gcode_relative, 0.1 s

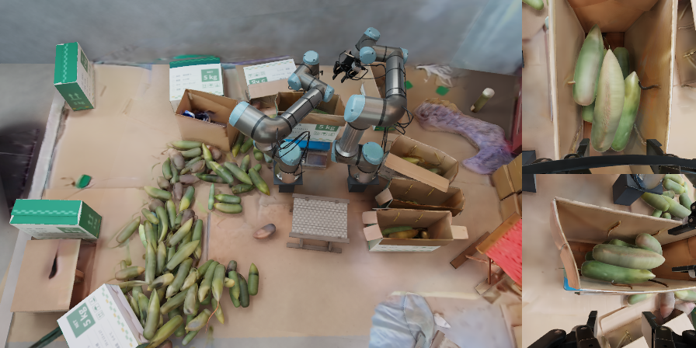R 434 -64 470, -11 40 -91, 7 92 39, 50. L 347 79 424, 3 -14 -99, 100 -4 4, 63. Camera -949 364 2039, 45 0 -89, 0 -100 0

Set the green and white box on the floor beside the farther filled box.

T1 G91 G1 X0.0 Y0.0 Z0.0 A0.0 B0.0 C0.0 S49.8
T2 G91 G1 X0.1 Y0.0 Z-0.3 A0.0 B0.0 C0.0 S62.7
